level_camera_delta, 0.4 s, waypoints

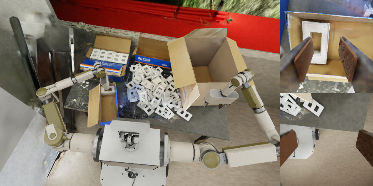R 468 991 420, 1 100 1, 100 -1 -9, 84. L -243 1243 694, 11 99 2, 18 0 -98, 36. Camera 1386, 1 89 46, 100 -1 0

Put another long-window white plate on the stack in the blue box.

L621484502511467483515
